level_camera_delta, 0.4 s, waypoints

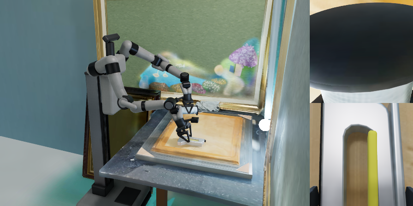R 206 761 1470, 49 86 -15, -29 -1 -96, 68. L 243 732 1841, 10 100 0, -9 1 100, 52. Camera 847, 0 34 94, 100 0 0

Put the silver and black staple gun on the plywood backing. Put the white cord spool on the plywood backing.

R524507516498496495459 L512520439500501499460
